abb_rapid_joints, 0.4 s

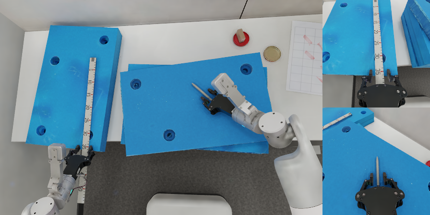R joints 47 19 -37 -59 16 37 37, 644 -73 144, 52 56 -65, 74 -67 1, 29. L joints 9 40 -2 -101 -44 46 5, 467 378 80, 70 -2 -71, -3 -100 0, 43. Camera 460 4 894, 19 11 -98, 0 -99 -11
T_ROB_R: MoveAbsJ [47.2,18.8,-37.5,-59.3,16.1,37.5,36.6], vmax, fine, tool0;
T_ROB_R: g_MoveTo 29.0;
T_ROB_L: MoveAbsJ [8.7,39.8,-1.8,-101.5,-43.6,46.3,5.3], vmax, fine, tool0;
T_ROB_L: g_MoveTo 42.7;

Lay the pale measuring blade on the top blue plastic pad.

T_ROB_R: MoveAbsJ [47.1,18.8,-37.6,-58.9,16.2,37.5,36.7], vmax, fine, tool0;
T_ROB_R: g_MoveTo 0.0;
T_ROB_L: MoveAbsJ [8.5,39.8,-1.8,-101.5,-43.6,46.8,5.4], vmax, fine, tool0;
T_ROB_L: g_MoveTo 0.0;
